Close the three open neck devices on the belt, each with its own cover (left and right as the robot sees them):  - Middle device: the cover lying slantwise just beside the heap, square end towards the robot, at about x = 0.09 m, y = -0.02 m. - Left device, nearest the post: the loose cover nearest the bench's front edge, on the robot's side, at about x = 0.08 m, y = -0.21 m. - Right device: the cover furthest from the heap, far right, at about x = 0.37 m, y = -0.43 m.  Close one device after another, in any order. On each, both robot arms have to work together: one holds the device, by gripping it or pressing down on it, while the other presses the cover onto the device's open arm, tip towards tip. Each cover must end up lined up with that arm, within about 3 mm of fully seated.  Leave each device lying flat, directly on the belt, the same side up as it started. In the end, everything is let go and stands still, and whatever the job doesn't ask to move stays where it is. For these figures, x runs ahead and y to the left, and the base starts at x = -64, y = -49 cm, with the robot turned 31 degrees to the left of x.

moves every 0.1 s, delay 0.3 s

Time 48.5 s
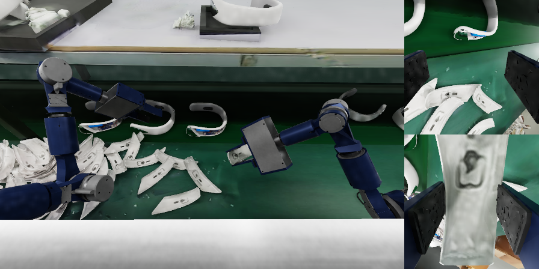C551 R522631331438576518538550422043e614614281 L453618367566571525575437483070e418606294 E500552

R468475499511490520490 L495469476492502484500
R468476499511490520490 L495469477492502485500
R468475498511490521490 L494470476492502485500
R468476498511490521490 L494470476492502485500
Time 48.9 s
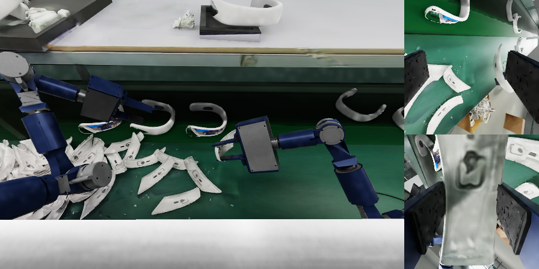C551 R508621330415550518530573439043e612621272 L450605357581556515558419490070e418603297 E500552

R468475499511490520490 L497473478493502486500
R468474499510490520490 L500475480494502487500
R468474499510490521490 L509486488496501491500
R468474498511490521490 L516496495499501496500e506510492
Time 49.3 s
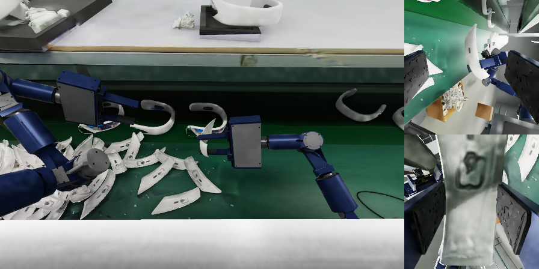C551 R494610330402518510512590458043e602625267 L447593346592538508538408501070e419600299 E500552

R468473498511490521490 L521502499e505513489
R468474499511489520490 L524507500
R475479499508491516490 L519505500
R482483499505494512490 L514503500
